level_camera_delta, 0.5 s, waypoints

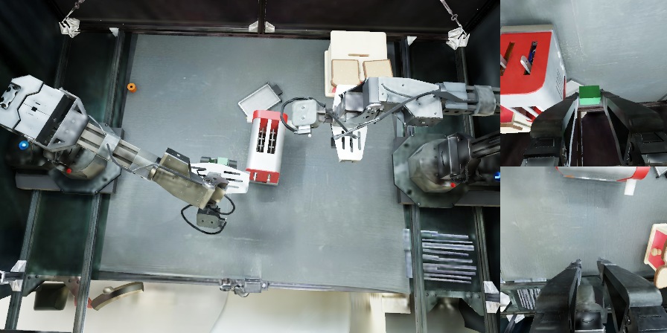R 181 776 268, -9 100 0, 5 0 100, 17. L -73 889 249, 7 88 48, -99 0 14, 23. Camera 1035, -1 97 26, 100 1 0

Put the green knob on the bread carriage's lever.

R500500500500500500499 L565515420502504501477
